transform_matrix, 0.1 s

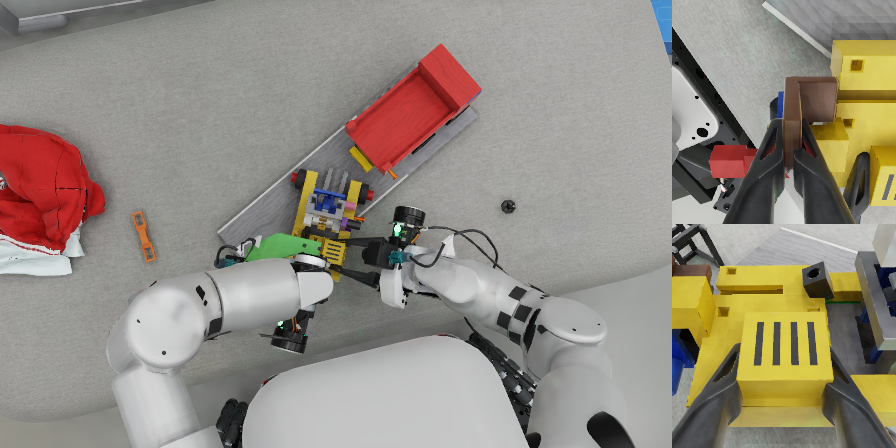R 249 -9 51, 39 86 -32, 90 -43 -7, 30. L 218 53 78, -1 11 -99, 90 -43 -5, 6. Camera 204 9 1023, 9 -3 -100, -22 -97 1
right matrix: 0.196 0.899 0.393 0.249 0.259 -0.433 0.863 -0.009 0.946 -0.067 -0.318 0.051; gripper: 0.030
left matrix: 0.437 0.899 -0.006 0.218 0.894 -0.434 0.111 0.053 0.097 -0.054 -0.994 0.078; gripper: 0.006

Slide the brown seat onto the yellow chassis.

right matrix: 0.196 0.898 0.394 0.249 0.258 -0.435 0.863 -0.009 0.946 -0.067 -0.317 0.051; gripper: 0.000
left matrix: 0.439 0.899 -0.017 0.220 0.895 -0.435 0.104 0.052 0.086 -0.061 -0.994 0.076; gripper: 0.000
